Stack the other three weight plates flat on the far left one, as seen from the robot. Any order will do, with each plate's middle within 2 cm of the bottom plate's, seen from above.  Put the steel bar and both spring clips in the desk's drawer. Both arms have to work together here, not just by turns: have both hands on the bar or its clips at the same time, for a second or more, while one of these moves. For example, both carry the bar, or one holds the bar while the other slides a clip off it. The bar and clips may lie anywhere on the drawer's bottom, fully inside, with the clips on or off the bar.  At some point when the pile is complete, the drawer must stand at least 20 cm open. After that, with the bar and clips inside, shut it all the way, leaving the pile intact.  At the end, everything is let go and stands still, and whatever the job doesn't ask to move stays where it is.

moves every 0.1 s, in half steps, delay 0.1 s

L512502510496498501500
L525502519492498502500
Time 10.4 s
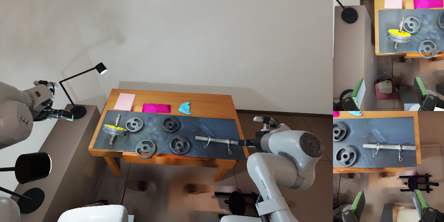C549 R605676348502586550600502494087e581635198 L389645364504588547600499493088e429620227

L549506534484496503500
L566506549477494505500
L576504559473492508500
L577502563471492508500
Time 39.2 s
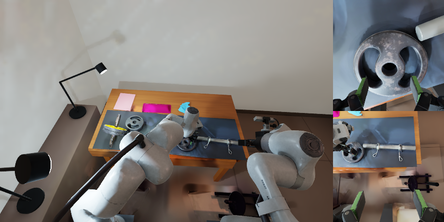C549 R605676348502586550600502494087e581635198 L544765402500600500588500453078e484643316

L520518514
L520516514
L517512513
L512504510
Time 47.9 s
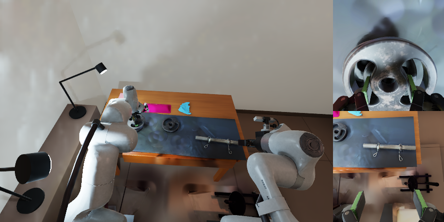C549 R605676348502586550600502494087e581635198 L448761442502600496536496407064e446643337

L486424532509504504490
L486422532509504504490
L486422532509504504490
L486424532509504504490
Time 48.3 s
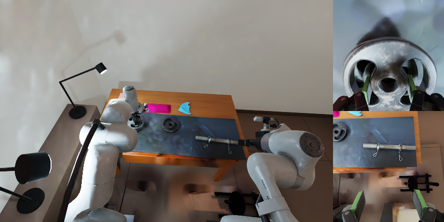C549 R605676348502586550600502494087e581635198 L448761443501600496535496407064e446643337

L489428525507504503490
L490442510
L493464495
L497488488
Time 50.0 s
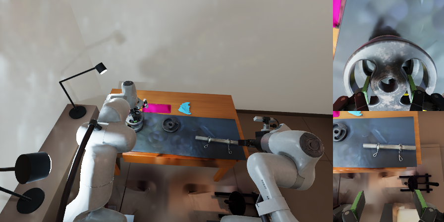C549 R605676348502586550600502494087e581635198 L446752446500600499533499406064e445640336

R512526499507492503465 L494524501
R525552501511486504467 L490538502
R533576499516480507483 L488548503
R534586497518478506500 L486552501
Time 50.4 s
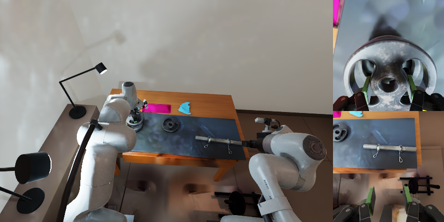C549 R607679349499585553600503497053e583635198 L446754446500600500533500406064e445641336

R534590495522476505500 L486544501
R529590494524474505500 L488532501
R527590494524474505500 L490522500
R513566495519478504500 L494510501
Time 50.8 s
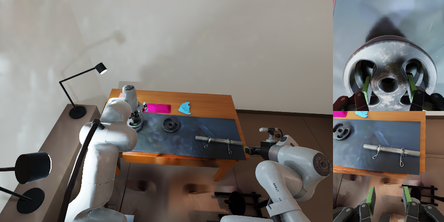C549 R615692349489580559599507508052e587636197 L445761446499600499533500406064e445644338

R512564497519478504500 L496506501
R515566501519476504500 L496506501
R523578503521474504500 L496510501
R517566502515480503500 L496510501
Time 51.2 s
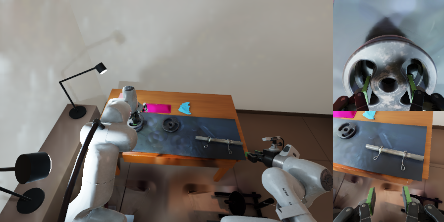C549 R619702348480573565598509519052e593638196 L444762446498600500534500406064e445645339

R519570504513480503500 L496512499
R524574505515480501500 L496514499
R532586505517476502500 L498514500
R526568507513480501500 L498512500
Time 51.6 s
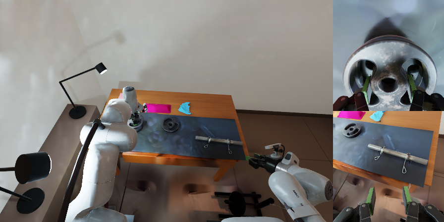C549 R623712348471566569595511530052e603640197 L444763446498600500533500406064e445645339

R528568508513480501500 L498510500
R532570507515478501500 L498512500
R538582506516476500500 L498514500
R530566506513480501500 L498514500
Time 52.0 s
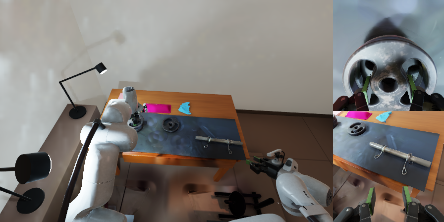C549 R628723348462559571591511540052e616643199 L444764446498600500533500406064e445645339

R528564508513480501500 L498514500501498496515
R526564509515478503500 L498512500501498496515
R528572506519474504500e586590508 L498512500501498496515
R520552508518478506500 L497514497499500496510
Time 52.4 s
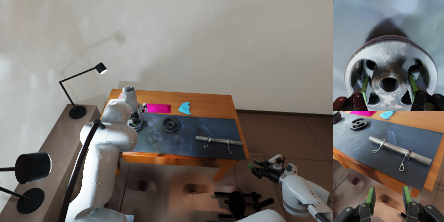C549 R634735347456555571587509548052e628649202 L444762447499600501534502406073e445645339

R520548514523478509500 L500522484495500497500
R520546518527476510500 L500518482
R526558517529474510500 L500510482
R518544518524478509500 L500508482
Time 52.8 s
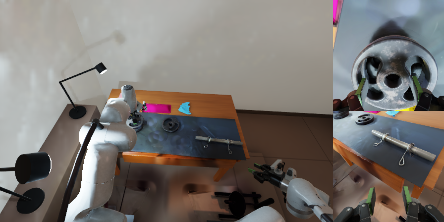C549 R639746346447550569582508557052e637658204 L444761448500600502534502406078e444644338

R518548525525480511500 L500486482
R516554527525480511500 L500466482
R520568526527478510500 L501450477492498500500
R513554524523482509500 L502470471490498502500
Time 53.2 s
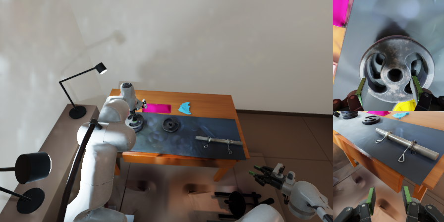C549 R643756346439542567576506565052e644670206 L444754450501600504534504406078e444642337

R511558530523482511500 L528496469490494502500
R506562536523484513500 L553520470491490504500
R506574536526482515500 L577536469489484505500
R503560532521486512500 L569542468489486505500
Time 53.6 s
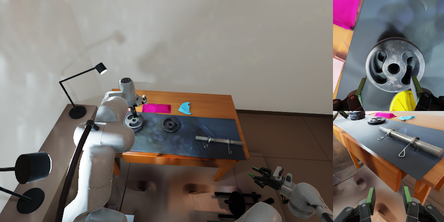C549 R646766348432533565570504571052e651682211 L448745450503600505535504406078e444638334

R498564539521488514500e532594552 L575544469489484505500
R493566544522490516500e532588563 L576548473489482505500
R491574545522488518500 L585550475489478505500
R495554540518492517500 L567552477491482506500
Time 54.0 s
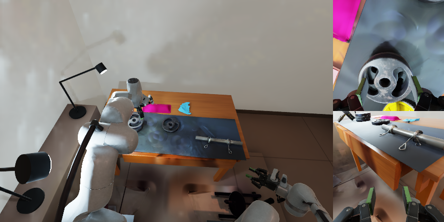C549 R646778350426525563565502576052e655694218 L459745448503600504541503409078e448638333

R494554546518494517500 L571556480491482506500
R492556549521496520500e522570579 L574560482491480506500
R489564552521496522500e520576592 L583564486491478506500
R491552543518496518500 L567562487491482506500
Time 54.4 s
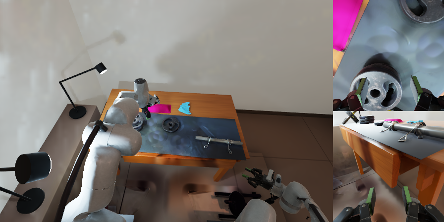C549 R645789355422516561562502579052e659704227 L471745447504600504547502412078e452639333

R478546550515496513500 L573564486491482506500
R467534556513498513500e511544576 L577564487491480506500
R456532561513500513500e509540576 L589564486491478506500
R463522547512500510500 L569562487491482506500
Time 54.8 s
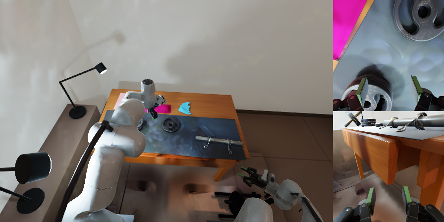C549 R642798360420509559560502580052e661710238 L482746447504600505553502415078e456641333

R469512537510498506500 L573564486491482506500
R476498532508500507500e510496545 L575566486491480506500
R478492529508502507500e511486541 L585566485491478506500
R482492520505502505500 L569564487491482506500
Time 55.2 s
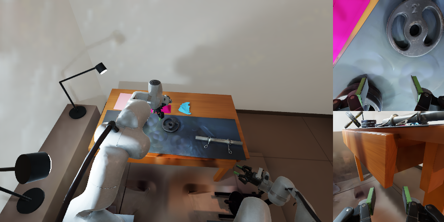C549 R638801365419506559559501581052e662713246 L493747447504600505559502419078e460644334

R486492511 L573566486491482506500
R493488506e516462535 L577570487491480506500
R498486502e516454537 L583572488491478506500
R498488498 L567570487491482506500
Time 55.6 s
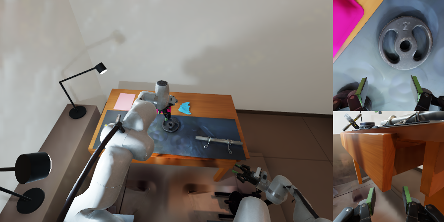C549 R636802367420503560560501580052e663711250 L504748447504600504564501423078e464648335

R495490497 L557582488493486508500
R494488501 L544592488493488508500
R494492501e508472529 L536596488492488508500
R491496498e506476525 L532594487493490506500
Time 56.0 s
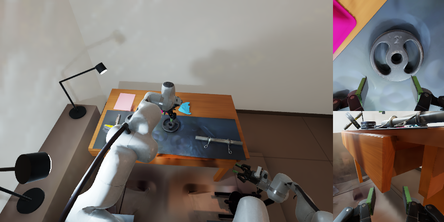C549 R637801368419504559559501581052e665706254 L513751447504600504568501426078e468654336

R491502496 L530588485493490506500
R495502497 L525582484493490506500
L519578485493492506500
R500496502e503486514 L515576484493492506500
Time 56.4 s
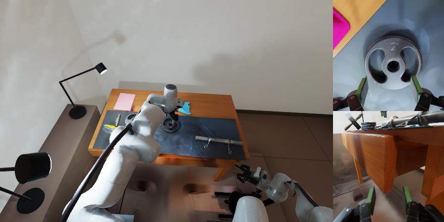C549 R635801367419504559559501581052e666704257 L517756447504600504569501428078e469658337

Re503486516 L511576483493492506500
L511578483493492508500
L508576482493494508500
L508570482493494508500
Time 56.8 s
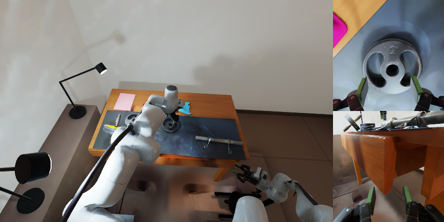C549 R636801367420503559559501580052e666703258 L518759447504600504569500428078e470660338

L506566482493494506500
L504560483493494506500
L504558481493494506500
L502558481493494506500
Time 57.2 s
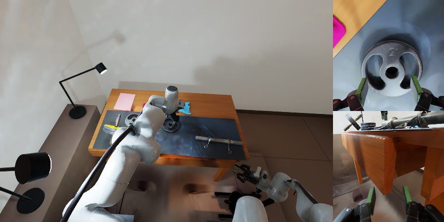C549 R635800367419504559559501581052e666702259 L518760447503600504569501428078e471662339

L502560479493494506500
L502554481495494505500
L503540487497496505500
L501520496
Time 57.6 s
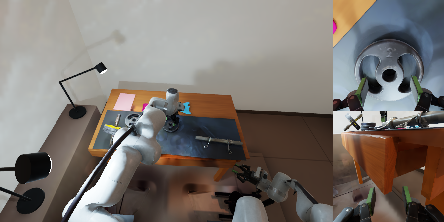C549 R635801367419504559559501581052e666702259 L519766445502600501571500429078e471664339

hold
L495490505
L493488504
L494492499
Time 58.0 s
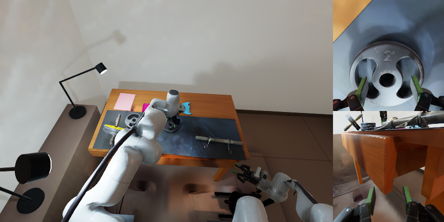C549 R635801367419504559559501581052e666702259 L519768445501600501571500430078e472666339

L497496495
L499498494
L498498492
L497498495
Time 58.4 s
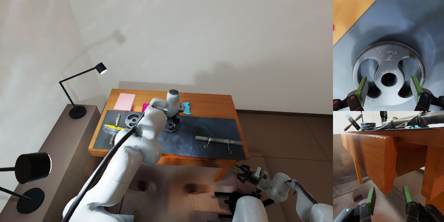C549 R635801367419504559559501581052e666702259 L519768446501600502571501430078e472666339

L497498495
L497498495
L497498495
L497498497
R493500506 L496504499498508500500
R484500510 L495510503498516500500
R475502516 L495524505498516500500
R469504519 L498538509500514500500
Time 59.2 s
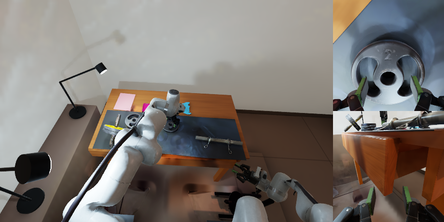C549 R634800367419503559559501581052e666702259 L519768445500600501570500428078e472667339

R467508526 L499550513500510500500
R467510528 L500560516502508500500
R470510529 L502556520502508500500
R472510529 L506546525503506497500
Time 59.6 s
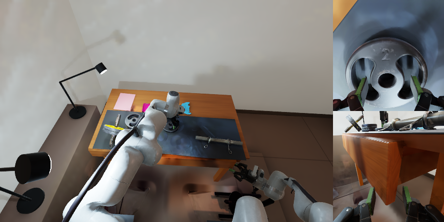C549 R630800370419503558558501581052e666702261 L518772443499600499568500427078e472668340

R482510522500504498460e500504516 L508532529505506497494
R491510514500504498460e499502515 L508520529505506497494
R498510509500502498460 L506514529505506497486
R497512503500500498460 L506514527505506497492
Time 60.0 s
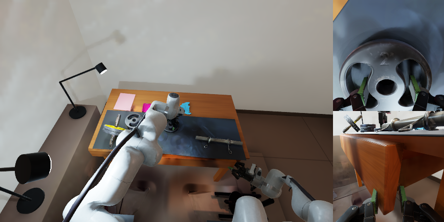C549 R627799373419502559559501581040e666702262 L518775443499600498568500427072e473671340

R497512503500500498460 L506514527505506497460
R497512503500500498460 L511518520503506495460
R495512495 L511516520503506495460
R495512487 L511516520503506495460
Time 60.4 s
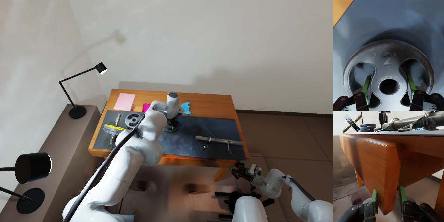C549 R627799373419502559559501581040e666702262 L517775444499600499568500427064e472671340

R494512464 L510502518505506495490
R491512442 L510488518505506495490
R490512418 L509458514505506495490
R489512396 L506428511505506495490
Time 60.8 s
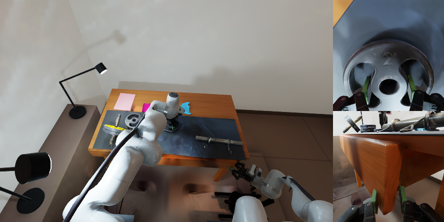C549 R627799371419501559559500581040e666701261 L517775444498600499568500427064e472671340

R488512390e500482416 L506408509505506495490
R487512386e496486409 L502380502505506495490
R488512388 L499350494505504495490
R491512414 L499352496505504495490
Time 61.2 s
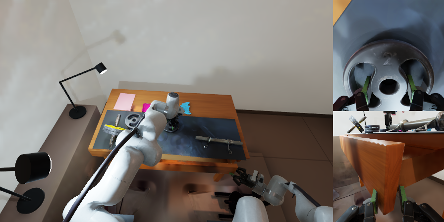C549 R626799360420501559559500580040e666699255 L517774443499600498567500426064e472670340

R493512438 L500358500505504497490
R492512436495498495490e490500437 L497346495505504497490
R493512448495498495490e489504441 L497362495506502499490
R491512430495498495490 L491346488506504499490
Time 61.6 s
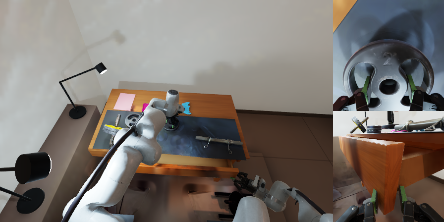C549 R626799353420501560560500580040e666698249 L517767442500600498567499426064e472664339

R493512438495498495490 L492360492506504499490
R490512426495498495490 L486344485506504499490
R493512440495498495490e484504438 L489358488506504499490
R492512426495498495490e480502429 L486342483506504499490
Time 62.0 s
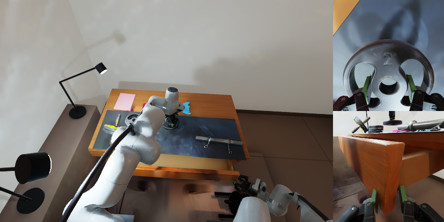C549 R625799348420501560560500580040e665698243 L516761441500600498567499426064e471659337

R492512436495498497490 L489358486506504499490
R493512448495498497490 L492370490506504499490
R493512438495498497490 L466382495506512499490
R491512424495496497490 L438390499508518498490
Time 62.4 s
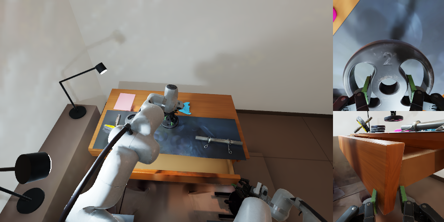C549 R625799342420501560560500580040e664698237 L514754439500600497566498425064e469653335

R490512408495496497490e472498420 L415392504508524498490
R488512392495496497490e466496409 L396394511508526498490
R489512386495496497490 L391396516510526498490
R489512386495498497490 L393400517510526498490
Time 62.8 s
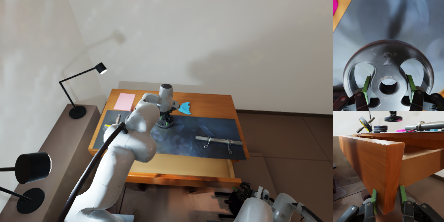C549 R624799335420500560560499580040e662697232 L503753439499600496558497419064e465649335

R490512410493498495490e465496424 L427402514512520497490
R491512422493498495490e466496432 L433404513511522495490
R491512430493498495490 L435406512511524495490
R491512430493498495490 L425406514511528495490
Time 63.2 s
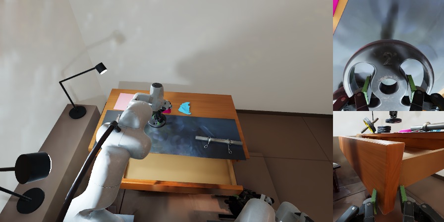C549 R624799324420500560560499580040e658697223 L489754440499600496550497413064e460645335

R493512440495498495490 L439404513509520496490
R492512446495496495490e468504450 L432404515509522496490
R493512450495496495490e468506450 L428402516512524497490
R494512452495496495490 L420404518512526497490
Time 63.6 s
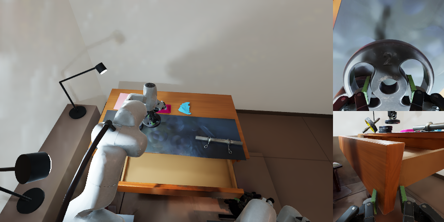C549 R623799320420500560560499580040e656696220 L478755441499600495540496409064e456644335

R493512461495498497490 L438402516512520497490
R495512468495498497490 L434404515512520497490
R494512475495498497490 L428404518512524497490
R495512479495498497490 L422404519512526497490
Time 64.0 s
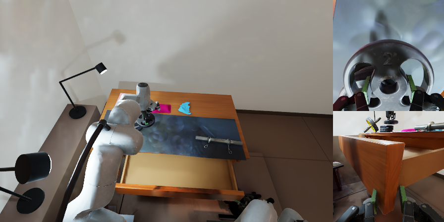C549 R623799317420501560560499580040e655696217 L467755442499600495531495405064e451643336

R495512479495498497490 L438404518512522497490
R495512479495498497490e476514466 L440404517512520497490
R496512480495498497490e477514468 L448404516512518497490
R497512484 L454402516512518497490
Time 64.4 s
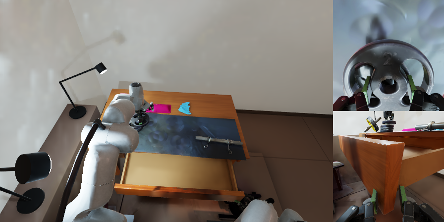C549 R623799316420502560560499580040e654696215 L456756444499600495522495403064e447643337

R496512493 L460402515512516497490
R496512501 L467402516512514499490
R497512505 L472402514512512499490
R497512507 L481402515512510499490
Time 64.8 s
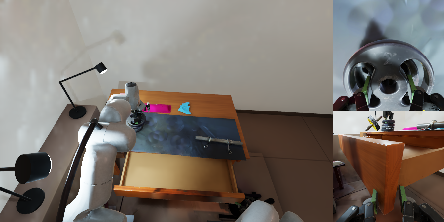C549 R623799313420502560560500580040e651697212 L449756444500600495516495401064e444643337

R497512507 L487406513512508499490
R497512507 L491410514512508499490
R497512507 L491414514512508499490
R497512507 L489418515512506499490
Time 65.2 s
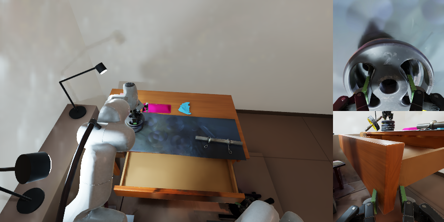C549 R623799313420502560560500580040e651697212 L447757444500600495513495401064e443643338

R497512507 L489418515512506499490
R497512507 L491414516512504499490
R497512507 L494412518512504499490
R497512507 L496412517512504499490
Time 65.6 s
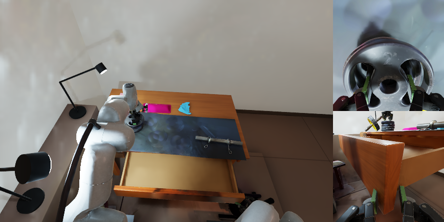C549 R623799313420502560560500580040e651697212 L446758444500600495512495401064e443643338

R497512507 L496412517512504499490
R497512507 L496412517512504499490
R497512507 L495412515510504500490
R497512507 L499418513510502498490
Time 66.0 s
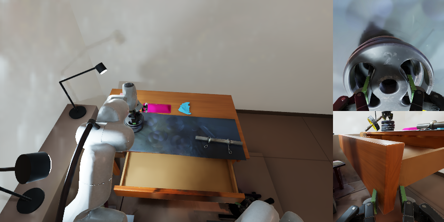C549 R623799313420502560560500580040e651697212 L446756445499600496511496401064e442642337

R497512507 L502432508508502498490
R497512507 L505452505
R497512507 L504474501
R497512507 L504494499
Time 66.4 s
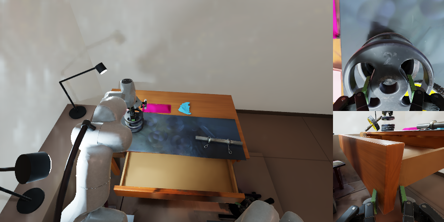C549 R623799313420502560560500580040e651697212 L445746446500600500510500400064e441637334

R497512507 L502508502
R497512507 L499512504
R497512507 L500510508
R497512507 L500506510
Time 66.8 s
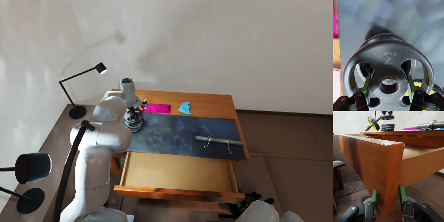C549 R623799313420502560560500580040e651697212 L446746445500600500510500400064e441636333

R497512507 L499504513
R497512507 L499502513
R497512507 L499502515
R497512507 L499500515
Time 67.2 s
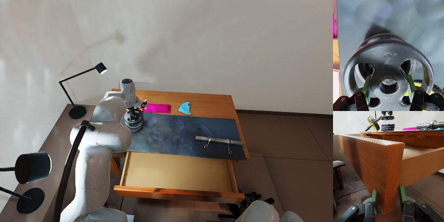C549 R623799313420502560560500580040e651697212 L446746444500600499510499400064e441637333

R497512507 L501500512
R497512507 L500500508
R497512507 L499500504
R497512507
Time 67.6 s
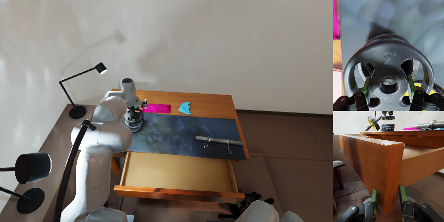C549 R623799313420502560560500580040e651697212 L446746446500600500510500400064e441637334

R497512507
R497512507
R497512507
R497512507
